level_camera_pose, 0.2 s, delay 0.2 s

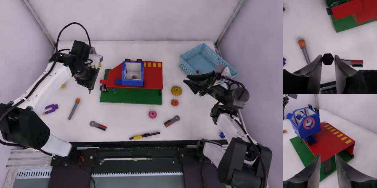R 214 584 384, -79 -13 60, 60 1 80, 25. L -244 676 402, 8 94 33, 93 4 -36, 19. Camera 837, 1 88 47, 100 -1 0
R554646346421487560560501580025 L439669350508594533593504464019

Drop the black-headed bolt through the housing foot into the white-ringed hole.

R554646346421487559560501580025 L454662358523578558591504459000
